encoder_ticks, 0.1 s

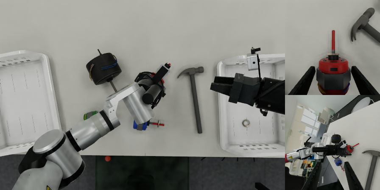R joints -20 -65 17 -87 -138 60 -126, 347 -218 281, 22 90 -37, 37 -43 -83, 55. L joints -51 11 -54 -64 20 50 68, 363 -41 42, 32 -27 -91, -63 -78 1, 89. Camera 303 -3 896, 1 1 -100, 2 -100 -1
1817,1308,2238,1060,479,2735,613,55,1472,2176,1436,1323,2278,2620,2818,89

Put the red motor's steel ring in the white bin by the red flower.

1817,1308,2238,1060,479,2735,613,56,1452,2177,1409,1341,2288,2607,2801,55
